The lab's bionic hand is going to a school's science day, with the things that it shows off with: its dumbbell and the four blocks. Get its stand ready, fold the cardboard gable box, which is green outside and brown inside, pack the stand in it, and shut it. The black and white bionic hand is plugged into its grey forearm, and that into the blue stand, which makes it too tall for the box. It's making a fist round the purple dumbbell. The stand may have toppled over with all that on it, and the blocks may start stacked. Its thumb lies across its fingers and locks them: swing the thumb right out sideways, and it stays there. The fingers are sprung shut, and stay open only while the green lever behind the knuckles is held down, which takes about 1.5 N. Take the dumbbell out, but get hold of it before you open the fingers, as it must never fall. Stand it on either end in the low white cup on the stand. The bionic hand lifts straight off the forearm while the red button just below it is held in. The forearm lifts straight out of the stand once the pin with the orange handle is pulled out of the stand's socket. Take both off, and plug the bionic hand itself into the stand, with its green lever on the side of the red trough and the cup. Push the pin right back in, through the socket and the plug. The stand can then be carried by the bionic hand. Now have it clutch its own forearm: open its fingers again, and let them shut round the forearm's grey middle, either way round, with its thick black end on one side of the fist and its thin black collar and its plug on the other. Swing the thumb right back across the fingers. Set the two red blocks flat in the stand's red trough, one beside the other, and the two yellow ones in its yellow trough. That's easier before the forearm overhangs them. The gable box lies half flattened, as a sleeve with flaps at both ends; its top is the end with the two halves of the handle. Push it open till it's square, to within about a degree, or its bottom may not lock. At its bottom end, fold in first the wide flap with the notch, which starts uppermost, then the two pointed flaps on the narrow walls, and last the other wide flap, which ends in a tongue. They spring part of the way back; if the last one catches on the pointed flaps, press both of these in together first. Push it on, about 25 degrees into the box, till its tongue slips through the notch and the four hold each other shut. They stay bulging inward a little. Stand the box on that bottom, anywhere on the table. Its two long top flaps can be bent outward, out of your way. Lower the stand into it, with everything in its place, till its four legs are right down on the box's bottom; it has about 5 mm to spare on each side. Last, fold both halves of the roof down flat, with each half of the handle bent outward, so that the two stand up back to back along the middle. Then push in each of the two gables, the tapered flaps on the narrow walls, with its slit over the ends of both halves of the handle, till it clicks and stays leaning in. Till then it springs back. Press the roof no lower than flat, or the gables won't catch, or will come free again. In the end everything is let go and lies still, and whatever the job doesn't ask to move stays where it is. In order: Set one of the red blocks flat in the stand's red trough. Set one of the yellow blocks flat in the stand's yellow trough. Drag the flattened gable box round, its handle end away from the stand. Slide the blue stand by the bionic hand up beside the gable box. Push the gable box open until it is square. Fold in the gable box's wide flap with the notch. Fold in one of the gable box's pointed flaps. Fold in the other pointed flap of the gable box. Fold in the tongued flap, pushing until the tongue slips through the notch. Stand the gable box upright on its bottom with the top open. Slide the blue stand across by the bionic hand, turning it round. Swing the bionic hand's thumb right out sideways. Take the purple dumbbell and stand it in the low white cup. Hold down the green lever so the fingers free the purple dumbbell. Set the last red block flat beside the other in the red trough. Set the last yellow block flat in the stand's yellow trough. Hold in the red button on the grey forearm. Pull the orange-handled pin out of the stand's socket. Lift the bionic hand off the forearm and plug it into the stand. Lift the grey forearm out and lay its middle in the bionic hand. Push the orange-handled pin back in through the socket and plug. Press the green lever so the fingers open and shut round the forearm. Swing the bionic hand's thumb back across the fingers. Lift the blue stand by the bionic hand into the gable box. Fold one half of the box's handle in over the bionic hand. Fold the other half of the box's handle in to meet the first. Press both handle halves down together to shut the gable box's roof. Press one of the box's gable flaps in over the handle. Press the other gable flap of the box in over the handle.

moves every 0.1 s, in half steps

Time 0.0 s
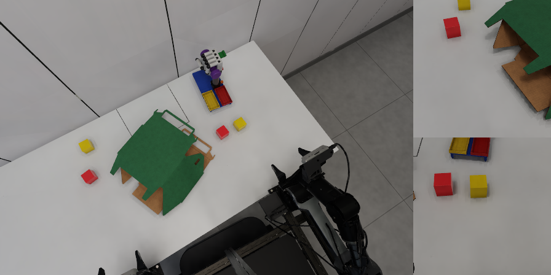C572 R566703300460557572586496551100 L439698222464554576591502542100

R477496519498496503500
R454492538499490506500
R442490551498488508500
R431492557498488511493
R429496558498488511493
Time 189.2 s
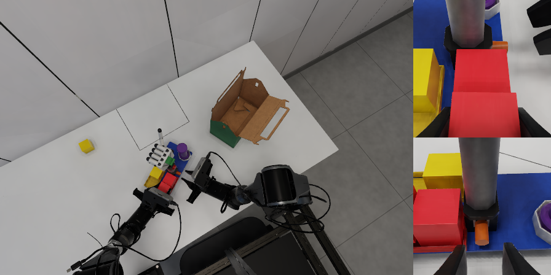C572 R478743292422548541546500589024 L461745280538561570588500452040

hold
hold
hold
L498506499
L498510499
L497514501
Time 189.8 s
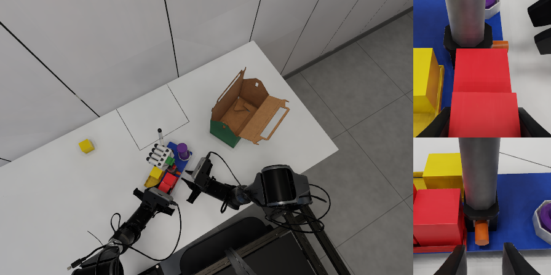C572 R478743292422548541546500589024 L461746280538561570588500452040

L498516499
L498514499
L498508499
L499504497
L498502496
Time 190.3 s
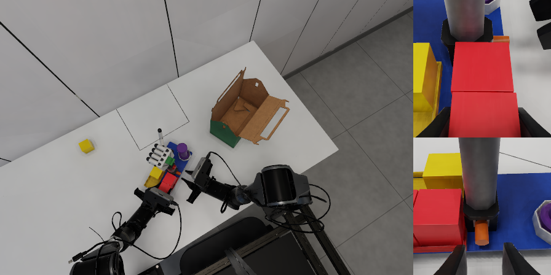C572 R478743292422548541546500589024 L461747280538561570588500452040

hold
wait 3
L498502499498500499514
L499502497497500501510
L488484477497500501508
L480468456
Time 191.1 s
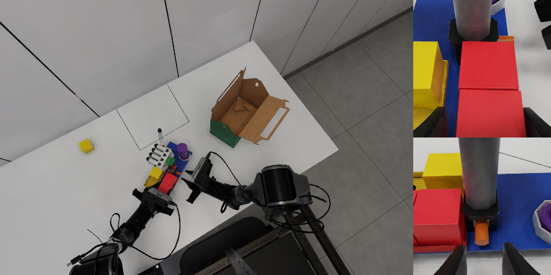C572 R478743292422548541546500589024 L459746279537560571589500453049

L469456442
L467454438495500501500
L454462472496490500500
L441472505496480500500
L429478530497474501500
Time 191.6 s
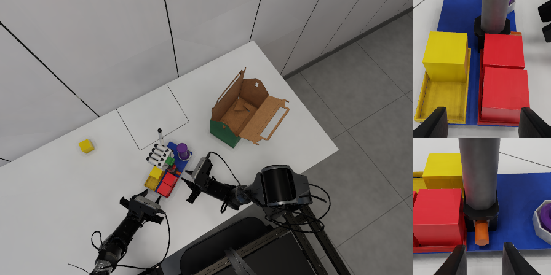C572 R478743292422548541546500589024 L450737273533560572591499459049

L421478544501472503504
L419478547502470504500
L420482548501470503500
L443490534500478500500
L442494535500476500500
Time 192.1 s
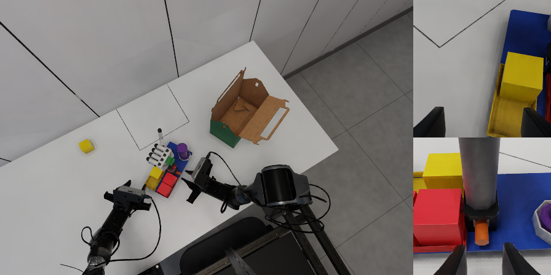C572 R478743292422548541546500589024 L436733282519559578597501476052

L435496538500474500500
L421494546500470500500
L441496533500478500500
L440498534500476500505
L434500540500474500505
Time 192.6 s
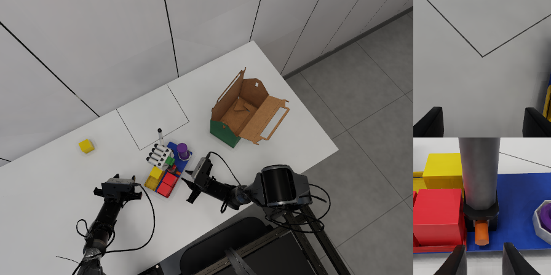C572 R478743292422548541546500589024 L424733289507558581600500492056

L420500548502470501500
L443500534501478503500
L443504534501478503500
L435506538502476501500
L424508546502472501500
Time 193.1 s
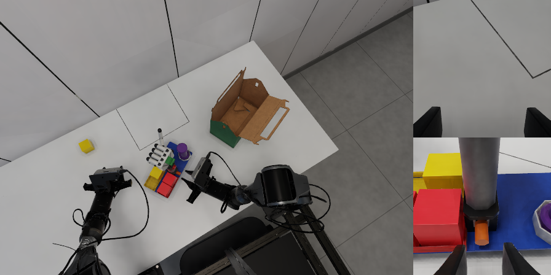C572 R478743292422548541546500589024 L411734297492557582599500510057

L446504533502480501500
L446508533502480501505
L440512539502476501505
L428514548501472503500
L450508533499480502500
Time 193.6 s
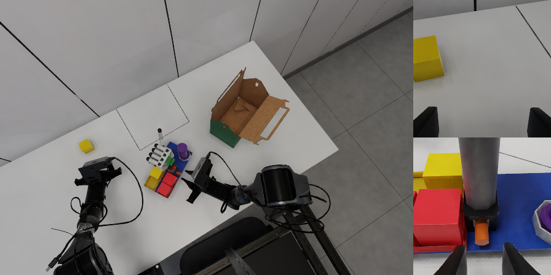C572 R478743292422548541546500589024 L398737304477556580596500527062

L452510534500480500500
L447516538500478500500
L440520543502476501500
L455514534502482501500
L464512530500486500500
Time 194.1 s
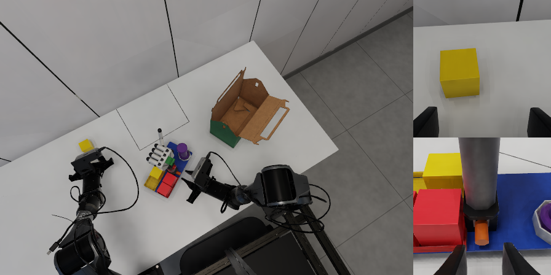C572 R478743292422548541546500589024 L386741310465555576591500542062

L469510528500488500500
L474510529500490500500
L479508524500492500500
L485506521500494500500
L489504519500494500500
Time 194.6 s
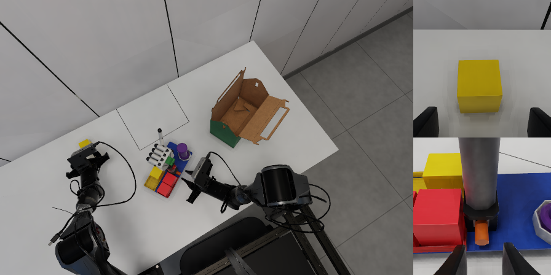C572 R478743292422548541546500589024 L380743314459555573587500549062

L492502518
L492502518502496501500
L492502518
L493502519501496498500
L497496517
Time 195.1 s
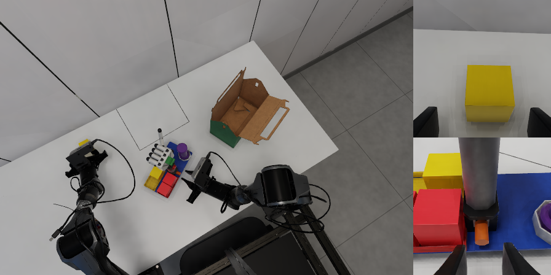C572 R478743292422548541546500589024 L377745315456555571585499553062

L502494513
L506494510
L508496510
L508496510
L508496510
L507496509
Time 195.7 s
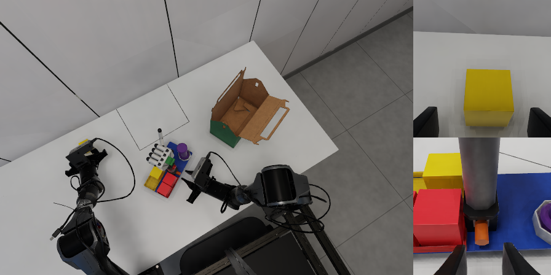C572 R478743292422548541546500589024 L377745316456555571585499553062

L504498505
hold
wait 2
L494512515
L487524525501502503500
L484530528
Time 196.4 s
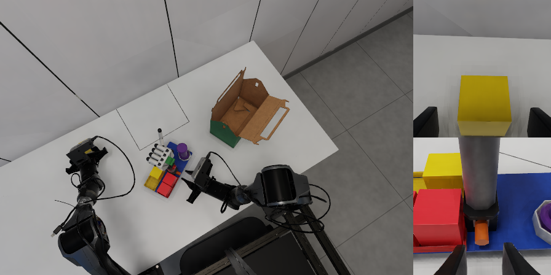C572 R478743292422548541546500589024 L376747319457555572585499552062

L487528522
L488520521
L489512519
L489508514
L490508513
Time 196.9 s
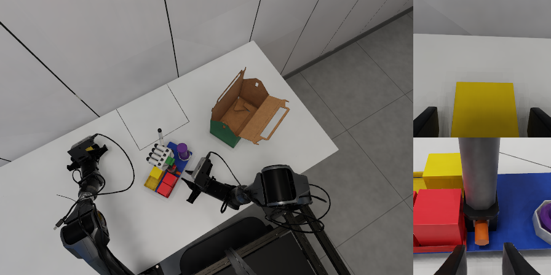C572 R478743292422548541546500589024 L374751323456554572585499552062

L492508514
L490508513
L492508509
L495506504
hold
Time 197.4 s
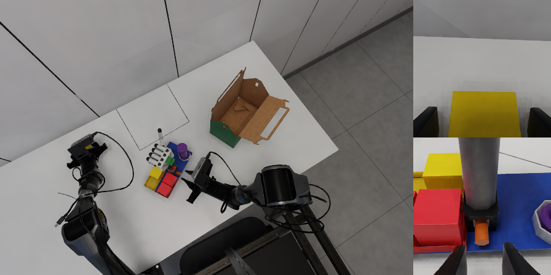C572 R478743292422548541546500589024 L373753325457554572585499552062

hold
hold
hold
L498500499500502500460
L498498499500502500460
L505456496500502500460
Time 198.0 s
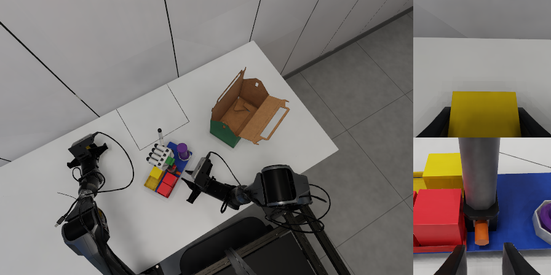C572 R478743292422548541546500589024 L374753325458554572586500551040

L510414492500502500461
L533416475500512500461
L555434463503522499461
L569468455503528499490
L573488451501530498490
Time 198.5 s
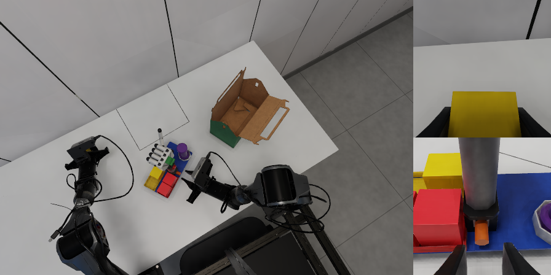C572 R478743292422548541546500589024 L382742319467556576592501540040

L575486452503530499490
L576482454505530499490
L578482455507532500490
L578484455507532500490
L579486454504532500490
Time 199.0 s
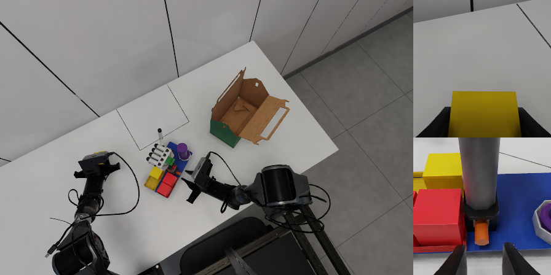C572 R478743292422548541546500589024 L397741309484556581598501519040

L579486454504532500490
L580486452504532498490
L580486452504532498490
L581488450504532498490
L582488448504532498490
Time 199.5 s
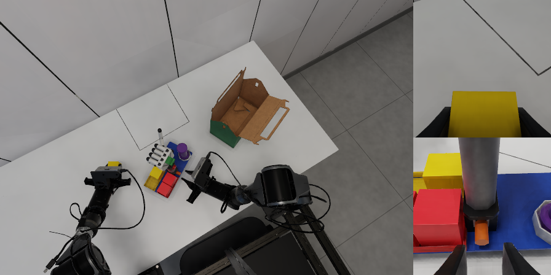C572 R478743292422548541546500589024 L413740299503556583600501496040

L582490448504532498490
L582490448504532498490
L582490448504532498490
L582490448503532499490
L582490448503532499490
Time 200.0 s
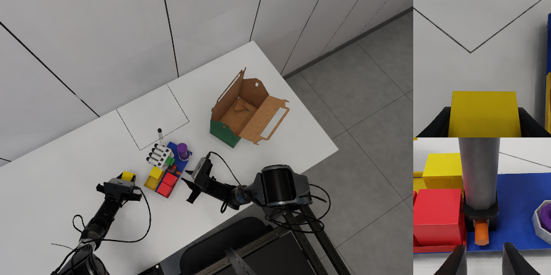C572 R478743292422548541546500589024 L428739289521556580597500475040

L582490448503532499490
L576492450502530497490
L557492462502522497490
L552498479502518497490
L547502491504514498490
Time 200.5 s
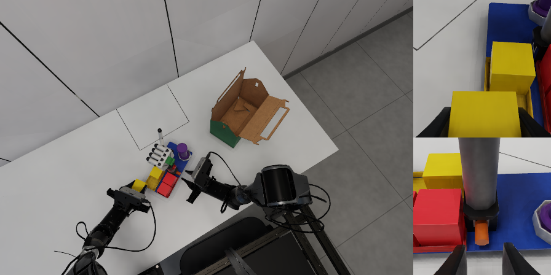C572 R478743292422548541546500589024 L439739282534556576591500459040

L544506496504512498490
L540506496502510497490
L528508503500504496490
L521508508
L517510510
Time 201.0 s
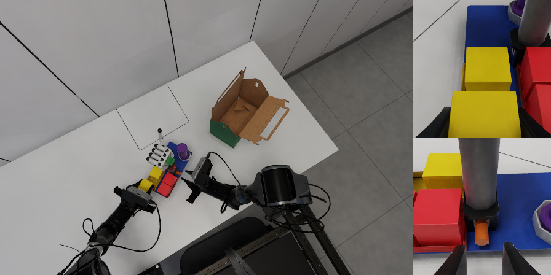C572 R478743292422548541546500589024 L445740282538555574589501454040

L513510513
L511510513
L510508515
L506504510
L503502506
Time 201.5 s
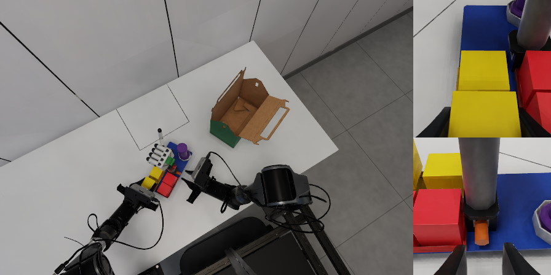C572 R478743292422548541546500589024 L446742284538555574589500454040

hold
hold
hold
hold
L503504506
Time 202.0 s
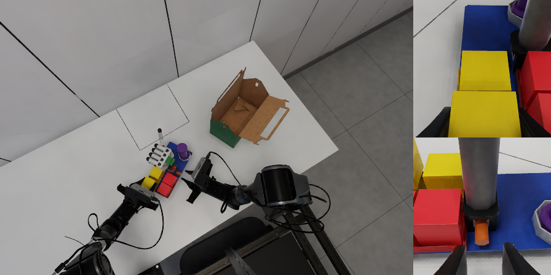C572 R479743292422548541546500589024 L446743285538555574589500454040

L506508510501502498490
L506508510
L504506509
L503506506
L502502504
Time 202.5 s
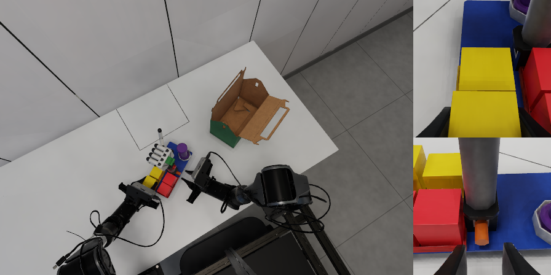C572 R478743292422548541546500589024 L447745286538556574589500454040

hold
L502498501
L502496501
L502496501
hold
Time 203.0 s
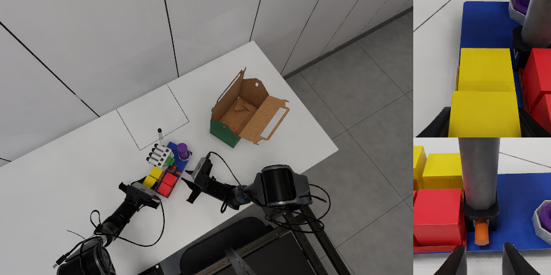C572 R478743292422548541546500589024 L447745286539555574589500454040

hold
hold
L500504500
L500508500501498498490
L500512500
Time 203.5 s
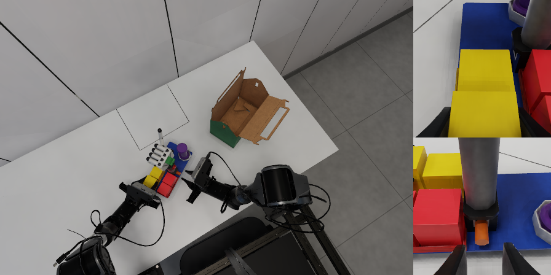C572 R478743292422548541546500589024 L447745287539554574589500454040

L500516500
L501514498
L500510496
L500506496
L500504496
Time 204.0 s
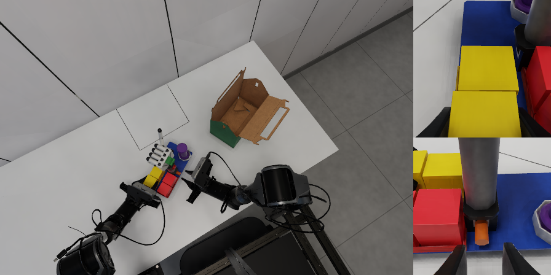C572 R479743292422548541546500589024 L447747287539553575589500454040

L500504496
L500504496
L500504496
L500504496
L502504497
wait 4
L500500500500502500514
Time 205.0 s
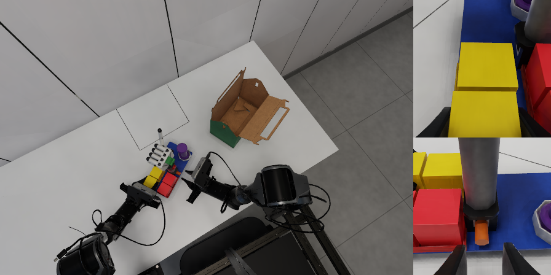C572 R479743292422548541546500589024 L447747286539554575589499454040

L500500500500502500510
L500500500500500500508
hold
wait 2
L489486479
L480472460
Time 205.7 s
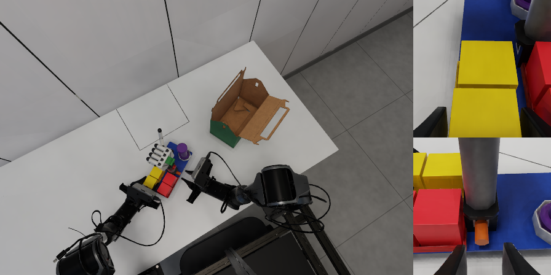C572 R479743292422548541546500589024 L447747286539554575589499454049

L474460443
L476452439
L512436472513502494509
L550422506524502486509
L575412535535502481514
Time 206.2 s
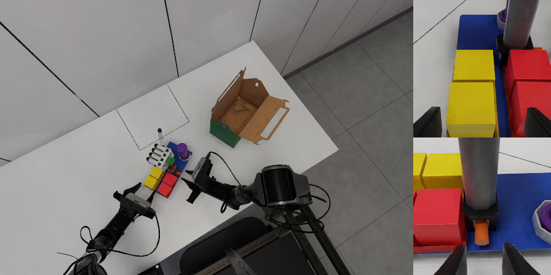C572 R479743292422548541546500589024 L447736279542547578588500453060

L581406548539498477510
L581404552541496478514
L580404554541496478509
L550432537530496485500
L521460519517496491500
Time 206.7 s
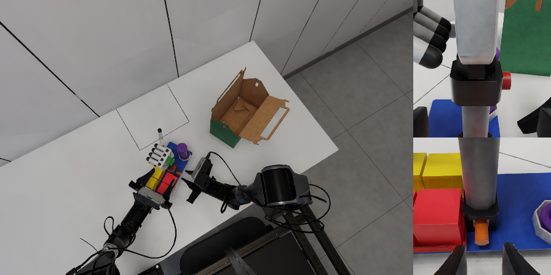C572 R479743292422548541546500589024 L463721288546522586588499453075

L502482508506496497500
L498492503
L499494502
L499494502
L500494500
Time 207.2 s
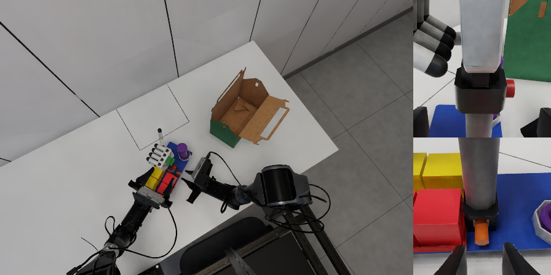C572 R479743292422548541546500589024 L462720288545521587589499454075

L500494500
L500496500
hold
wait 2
L514502524
L527506549
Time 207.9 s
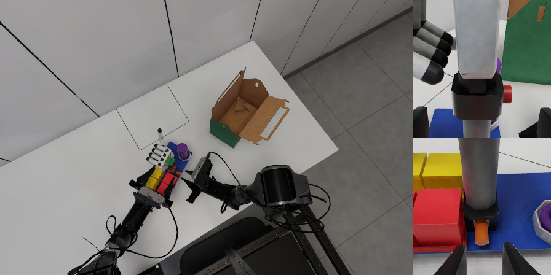C572 R479743292422548541546500589024 L464719290546519587589499454075

L528510558499498502495
L521516559498496503495
L508518537
L501514522
L497512510
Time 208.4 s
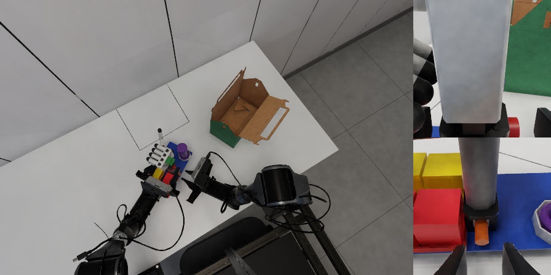C572 R479743292422548541546500589024 L468720297545519587589499455071

L498510508
R479514508 L498510508
R457528518 L498510508
R451530520 L497508505498500503460
R458522517 L499506502499500502460
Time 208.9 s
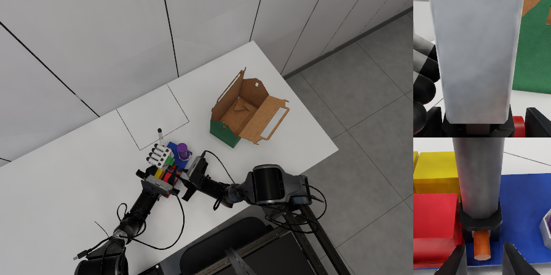C572 R473748294423548542547500588024 L468721298544520587589499455050

R474512508 L499502502500500500460
R487504502 L500502500500502500460
R494502499 L500502500500500500460
R495500497 L500502500500500500460
R495500497 L500524493492500502490
R495500497 L498548485483500506490
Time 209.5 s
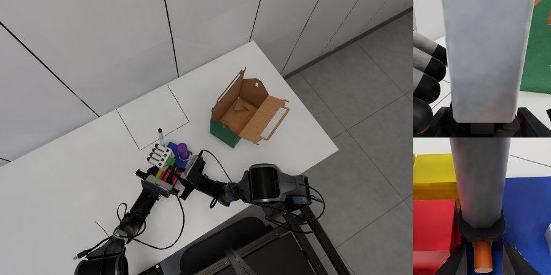C572 R471748295422548541547500588024 L467721298544520587589500455044

R497500498 L499546486483500506490
R498502499499498497476 L499544486484500504490
R500502500499498497476 L499542486484500504490
R498498499500498500489 L499542486484500504490
R498498499500500500490 L499542486484500504490
R498498499500500500490 L499542486484500504490
L499542486484500504490
L499542486484500504490
L499542486484500504490
L499542486485500505490
R506498497 L499542486485500505490
R514498492 L499542486484500504490
R522500487 L499542486484500504490
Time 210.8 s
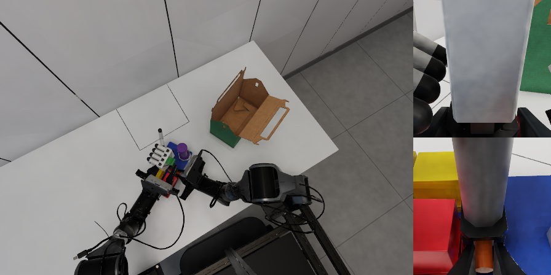C572 R472749295422548541546500589011 L467721298544520587589500455044

R529500487 L499542486484500504490
R532500484 L499542486484500504490
R535500484 L499542486484500504490
R526498488 L499542486484500504490
R525498489 L499542486484500504490
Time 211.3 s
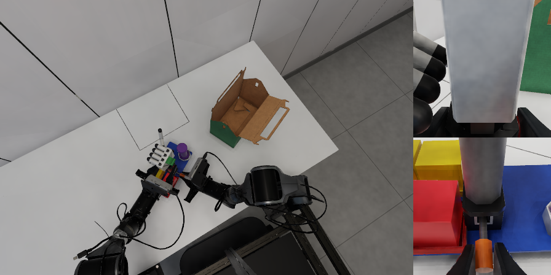C572 R476749293422548540546500589011 L467721298544520587589500455044

R523498488 L499542486484500504490
R525498489 L499542486484500504490
R525498489 L499542486485500505490
R524496491 L499542486485500505490
R523494493 L499542486484500504490
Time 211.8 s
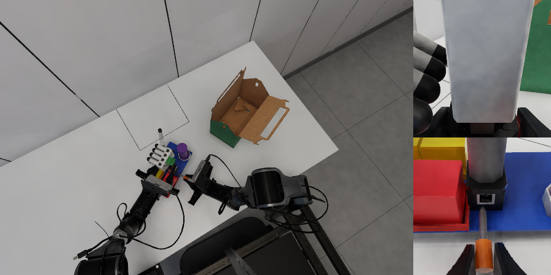C572 R480750290423550539545499589011 L467721298544520587589500455044

R516490496 L499542486484500504490
R510488499 L499542486484500504490
R506488501 L499542486484500504490
R505488503 L499542486484500504490
R505488503 L499542486484500504490
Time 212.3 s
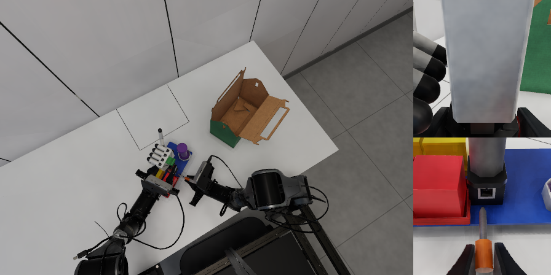C572 R481750289423550539545499589011 L467721298544520587589500455044

R505488503 L499542486484500504490
R505490503 L499542486484500504490
R503494502 L499542486484500504490
L499542486485500505490
L499542486485500505490
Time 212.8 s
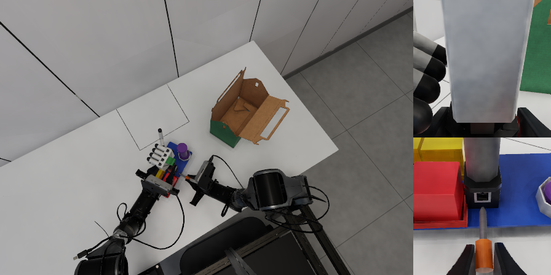C572 R481749290422548541546500589011 L467721298544520587589500455044

L499542486484500504490
L499542486484500504490
R522502490 L499542486484500504490
R544504480 L499542486484500504490
R547518484496500495490 L499542486484500504490
R539530493493500489490 L499542486484500504490
R522536502491500488490 L499542486484500504490
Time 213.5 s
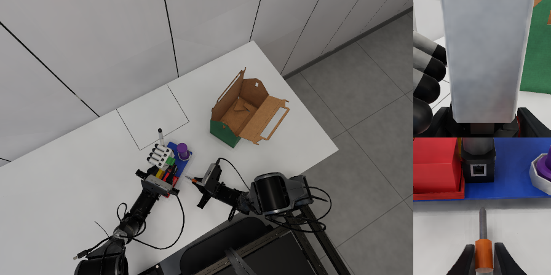C572 R488751287423551540546500589011 L467721298544520587589500455044

R517540503492500486490 L499542486484500504490
R511542502495498488490 L499538486486500504490
R509542501497498489490 L498538487485500505490
R506532501498498492490 L498538487486500504490
R502520501 L499538486486500504490
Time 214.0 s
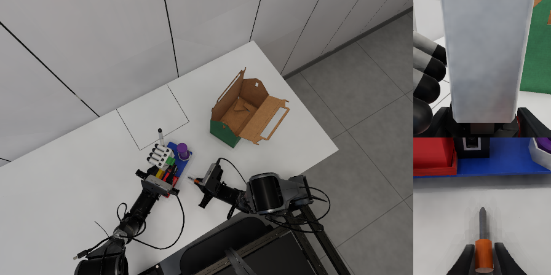C572 R490756288426555538546500589011 L467721298544520588589500455044

R500512500 L498538487486500504490
R500510500 L498538487486500504490
R500510500501498498514 L498538487486500504490
R500510500501498498513 L499538486485500505490
R499508502501500498510 L499538486485500505490
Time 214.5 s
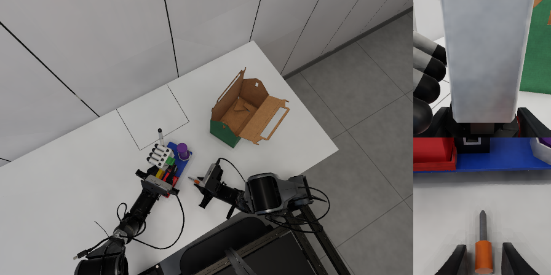C572 R490757288426556538546500589023 L467721298544520588589499455044

R497504501 L499538486486500504490
L499538486486500504490
L498538487485500505490
R509458496494502503500 L499538486485500505490
R518416492487502506500 L499538486485500505490
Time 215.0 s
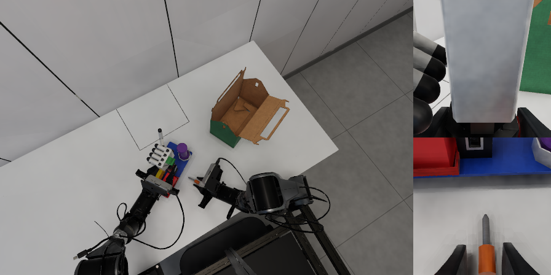C572 R490753287425555537546503589023 L467721298544520588589499455044

R509388496474502512508 L499538486485500505490
R502388504466504515508 L499538486485500505490
R489386510463502515510 L499538486485500505490
R483382506465496516507 L499538486485500505490
R474374505470490512511 L498538487486500504490
